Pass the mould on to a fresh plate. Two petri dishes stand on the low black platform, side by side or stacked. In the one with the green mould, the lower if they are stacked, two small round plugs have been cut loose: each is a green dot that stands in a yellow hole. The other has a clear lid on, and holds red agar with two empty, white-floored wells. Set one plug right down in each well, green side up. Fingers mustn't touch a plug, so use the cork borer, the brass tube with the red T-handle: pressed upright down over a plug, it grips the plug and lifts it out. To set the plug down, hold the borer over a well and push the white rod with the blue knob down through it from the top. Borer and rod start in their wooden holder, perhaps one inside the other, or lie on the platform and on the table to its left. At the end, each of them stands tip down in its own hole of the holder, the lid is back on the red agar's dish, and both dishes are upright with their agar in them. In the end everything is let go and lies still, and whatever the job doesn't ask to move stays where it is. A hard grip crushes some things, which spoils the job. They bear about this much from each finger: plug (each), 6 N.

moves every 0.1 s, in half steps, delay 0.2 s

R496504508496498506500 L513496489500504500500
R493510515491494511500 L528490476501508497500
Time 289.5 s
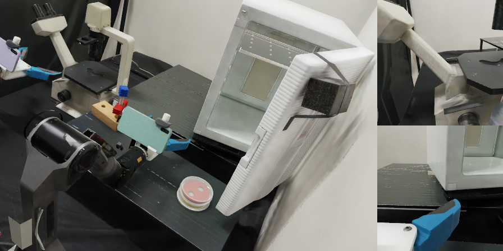C533 R528639451549504587587497451137 L407642512545509589589506454136

R491512522487494519495 L545482459501514496489
R489504525484492522495 L563472445502518495489
R490498520486494520500 L563464445504518494494
R495496510483498518500 L565464442506518494491
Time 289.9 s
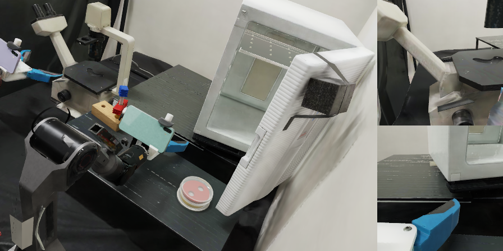C533 R527643452546514587588502453134 L411642509549509587587505451129

R502496499481502517500 L564464440506518494491
R504494494481504517500 L559464444504518494495
R511490483480508515494 L559458444506518492491
R520486472480512515494 L561458443506518492492
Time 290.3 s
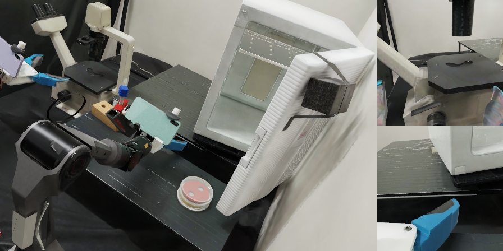C533 R526645454543530585588507453133 L422639500558507581581505442118

R521484468481512513500 L561464443504518492500
R528480457481516513500 L562462441506518492491
R533476449482520510500 L562460441506518492491
R535474448484522510500 L559460444506518492495
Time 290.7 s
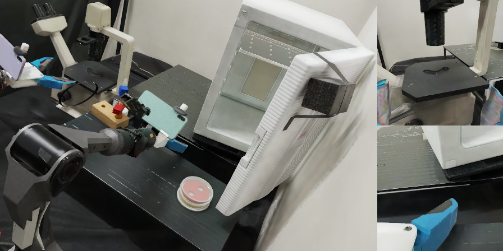C533 R528646450544544578585508447128 L432636492565505575575503434108

R538470438486526507493 L557454445505518490491
R542464431487528506493 L561448443504518488491
R540464431489528504500 L562444445507518489500
R539464428491528503500 L563444445507518489491
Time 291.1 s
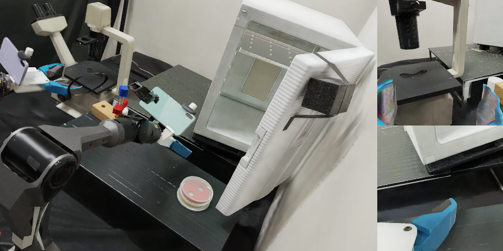C533 R533643442550555567577508437123 L441634483573503569569502427096

R541466421491530505500 L563446443507518489491
R537468424493528504500 L562452445505518490500
R538472419493526504495 L562454445505518490491
R541474416491526503495 L565458444506518492492
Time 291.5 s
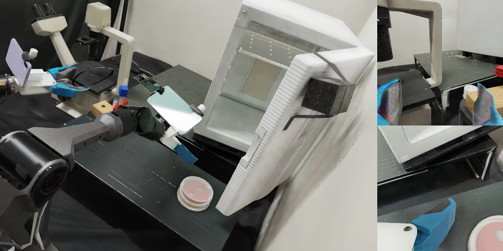C533 R539640430557561555567505426122 L451629474579499561561501421085

R539474417491524503500 L563462445506518492500
R532478415493524504500 L565462444506518492491
R528482414494522506500 L563460445503518490491
R525484418494520506500 L560458448505518490500
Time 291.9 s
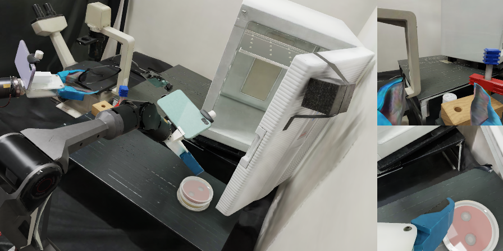C533 R545638418562566543555503417117 L461625466585496553553501415075

R516484442495514504500 L544464462504512492500
R509484451497510503495 L537468466504510492491
R506484456497510503495 L534468469504510492491
R504486456499510503500 L531470473502510493500
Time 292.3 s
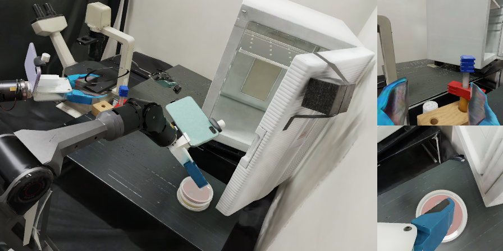C533 R548637407563570534546501411116 L469622459589494546546500411067

R504486461499508503500 L527472474502508493500
R504486467498506501500 L525472475502508493500
R503486472498506501500 L522476478502506495500
R502486474 L519476483502506495500
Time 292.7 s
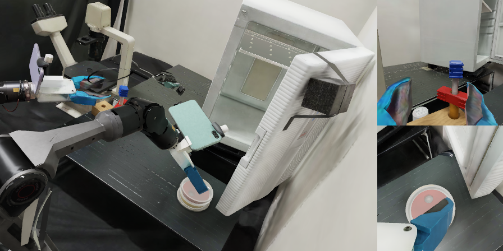C533 R548637401562572530542501409113 L473620455590492542542500409061

R504484473500506500500 L518476483502506495500
R502486476 L518478483502506495500
R503488478500504500500 L517480482502504495500
R501486485 L514480485502504495500
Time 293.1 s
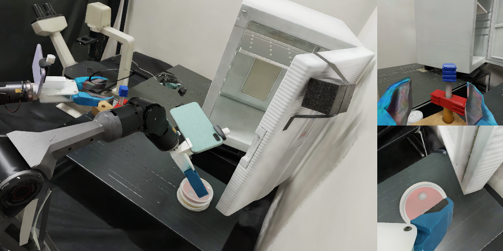C533 R549637397562573528540501408113 L476619453591491540540500409061

R501488489 L509480489
R501486491 L506478494
R502486493 L505478496
R502486493 L505476496
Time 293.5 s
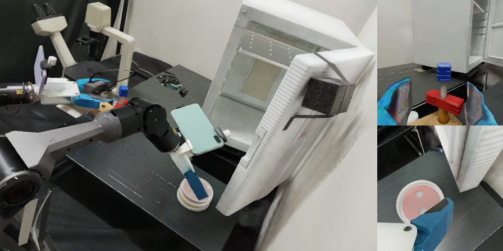C533 R549637396562574527539501408113 L477620452592492539539500408061

R500486494 L504476494
R501488496 L502478495
R501492497 L502486495
R501496497 L501492497
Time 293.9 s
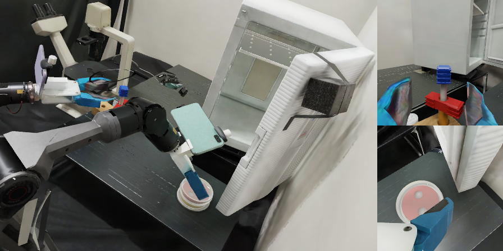C533 R549636395562573527539501408113 L478618452592490539539500408061

hold
hold
hold
hold
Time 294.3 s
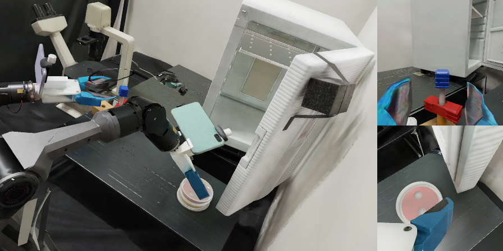C533 R549635395563573527539501408113 L478617451592489538538500408061

R504508501 L508500504
R508514499 L518500509
R512530498 L532502514
R515544499 L543506519499498503500
R513544502 L542508517
R510538505 L537514515
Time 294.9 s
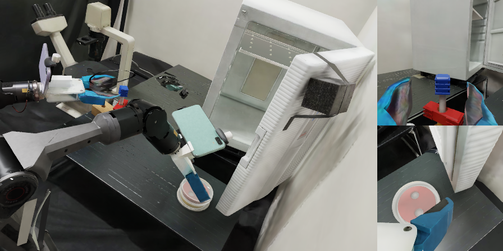C533 R550637394563573526538501408113 L481615453592487538538500408061

R507524508 L522516514
R504516507 L510518509
R504510507502500499495 L502516506499498504495
R504510505500500500495 L499514504499498504495
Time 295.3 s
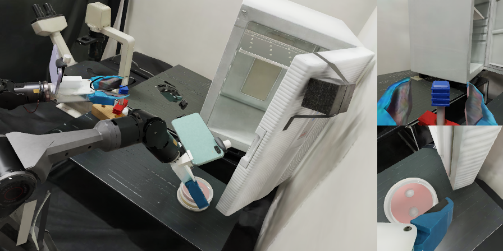C533 R551642393563573527538501408113 L487615454592487538538500408061

R502510506500500500492 L499512504499498504492
R501510504500500500492 L499512504499498504492
R501508504500500500492 L499512504499498504492
R503506503500500500492 L501508502501500502492
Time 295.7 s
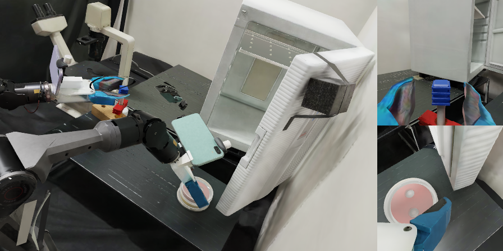C533 R551642394563573527538501408104 L487616455592488538539500408052

R501504502500500500492 L500504500500500500492
R501502502500500500492 L500502500500500500492
R500502500500500500492 L498500501500500500492
R500502500500500500492 L500500500500500500492
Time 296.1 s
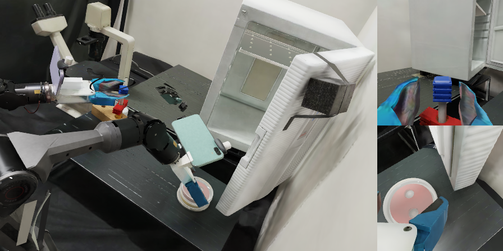C533 R552643394563573527538501408093 L487617455591489539539500408041

R500502500500500500495 L500500500500500500492
R500502500500500500495 L500500500500500500492
R500500500498500501506 L500500500500500500492
L500500500500500500492
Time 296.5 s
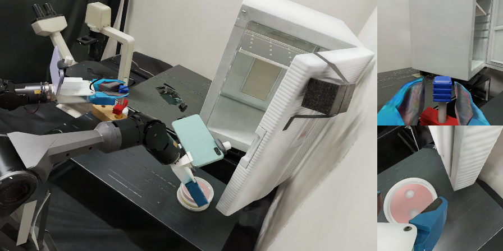C533 R552643394563572527538501408091 L487617455591489539539500408029

L500500500500500500492
L500500500500500500495
L500500500500500500495
R499496498 L500496500500500500506
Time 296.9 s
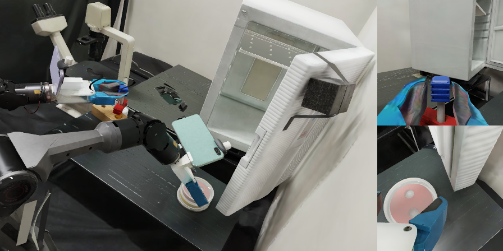C533 R552643394564572527538501408091 L487617455591489539539500408024

R499490498 L500490500
R499476498 L500480500501500497500
R497464499 L500470500
R492460501 L498454501
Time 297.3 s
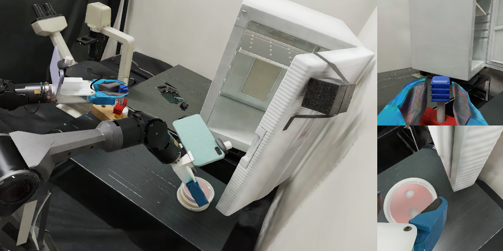C533 R552642394563573526538501407091 L487617455592489539539500408024

R487462505502496499500 L498440501
R461474511502492499500 L496428499502500495500
R438482517502486499500 L495422498504500492500
R420488521502484499500 L495424498502500495500
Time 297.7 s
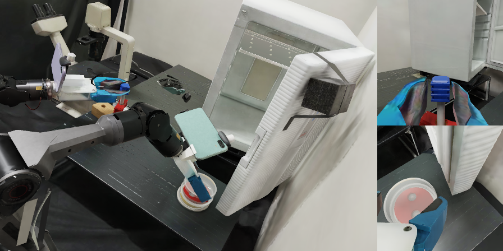C533 R551638394563573526538500407091 L488614455592491539539500408024

R415496516502482499500 L495424498502500495500
R439500506502488499500 L494438500502500495500
R444502504502484499500 L493438498502500495500
R441504505502478499500 L493434498502500495500
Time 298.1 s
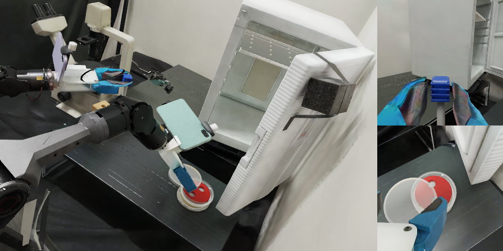C533 R539637398560573532547500412091 L488606455592490539539500408024

R439508506502468499500 L493428498502498495500
R440510510502462499500 L493422498502498493500
R448508514504456499500 L493426498502500493500
R454506514505456496500 L493434498
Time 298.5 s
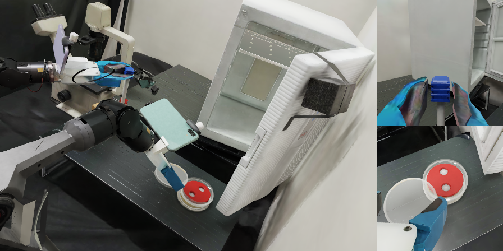C533 R530639398555574539558499418091 L489600456592490539539500408024

R462508513505460496500 L475452496501498496500
R467510514505466496500 L458466495
R479514512505478496500 L432476494501494497500
R488518508505488496500 L416486495500494500500
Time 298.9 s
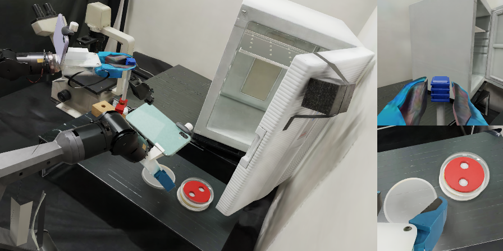C533 R523643399544575550575500434091 L488593456591488539539500408024

R496512508507496496500 L428492499500494500500
R502512506507498496500 L424492501500492500500
R504514505507500496500 L416494501500492500500
R504510505507500496500 L427494502500492500500
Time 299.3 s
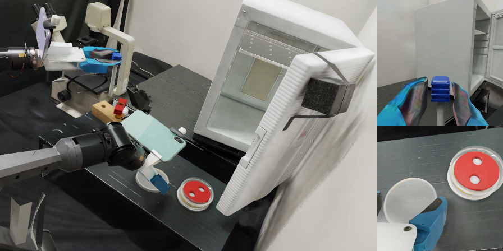C533 R520648399539575553580500440091 L477592453591489541541500409024

R504500505507500496500 L427492502499492498500
R503496503 L429494501500492500500
L429496501500494500500
L450494502
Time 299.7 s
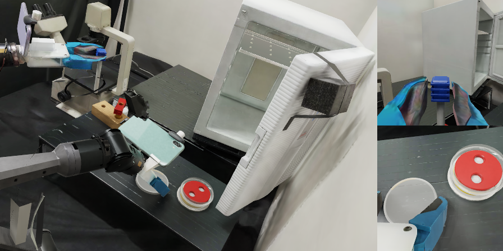C533 R521650400540574555580501440091 L466591453589489544545501410024

L458496502500496500500
L461496498
L461498498498496501500
L465496502
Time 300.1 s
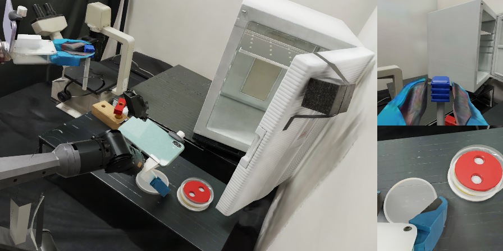C533 R521650400540573555580501441091 L458591453588490546546501411024

L469496502
L472496503
L473496501499496498500
L474496498
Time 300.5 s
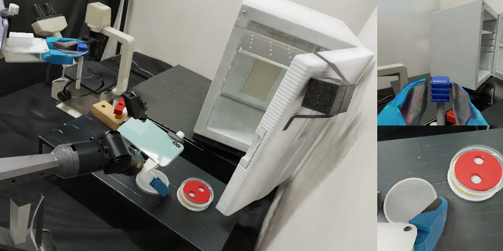C533 R521650400540573556580501441091 L454591452588490547548501412024

L475496500
L481496500
L487496500
L492496501
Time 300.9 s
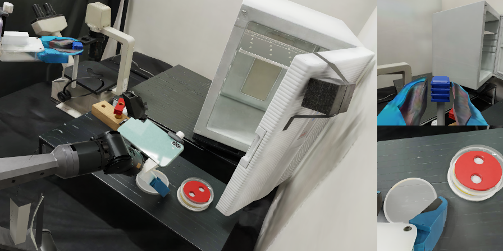C533 R521650400540573556580501441091 L451591452587490549549500413024

L492496501
L490496501
L490496501
L492496501
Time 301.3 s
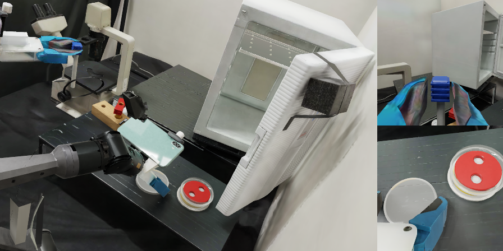C533 R521650400541573556580501441091 L450591452587490548549501413024

L496498501
hold
hold
hold
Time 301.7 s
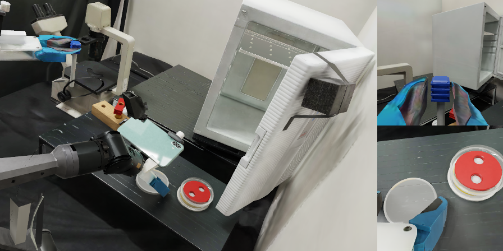C533 R521650400540573556580501441091 L449591452587490549549500413024

hold
R500500500500502500521
R500500500500502500521
R500500500500500500512
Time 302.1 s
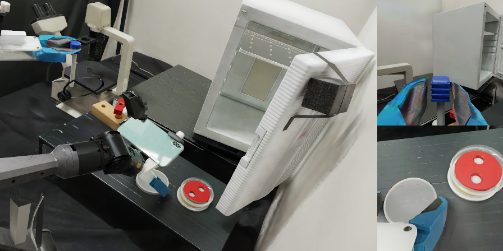C533 R521650400541573556580501441096 L449591452587490549549500413024

hold
hold
hold
hold
